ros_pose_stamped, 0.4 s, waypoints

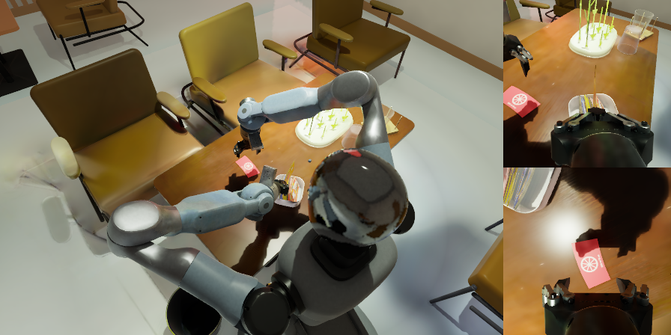R 573 -158 91, 20 -9 -98, 35 94 -1, 78. L 352 -170 143, 31 -69 -65, -87 -49 10, 1. Camera -105 327 1098, 49 -36 -79, -59 -81 1
right_pose: {position: {x: 0.5725, y: -0.1583, z: 0.0909}, orientation: {x: 0.177, y: 0.978, z: -0.024, w: 0.108}}
right_gripper: {position: 0.0780}
left_pose: {position: {x: 0.3521, y: -0.1696, z: 0.1426}, orientation: {x: 0.794, y: -0.442, z: 0.336, w: 0.248}}
left_gripper: {position: 0.0013}

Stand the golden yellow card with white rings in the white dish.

right_pose: {position: {x: 0.5765, y: -0.1607, z: 0.0685}, orientation: {x: 0.082, y: 0.988, z: -0.011, w: 0.127}}
right_gripper: {position: 0.0782}
left_pose: {position: {x: 0.3408, y: -0.1794, z: 0.1336}, orientation: {x: 0.834, y: -0.350, z: 0.281, w: 0.320}}
left_gripper: {position: 0.0000}
